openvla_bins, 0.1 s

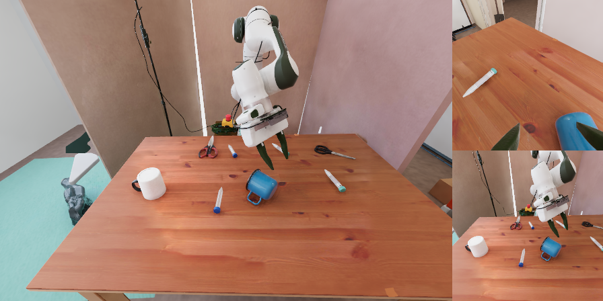R 185 38 608, 38 91 14, -74 39 -55, 84. Camera 490, -4 -83 -55

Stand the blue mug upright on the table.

123 128 127 128 127 126 255
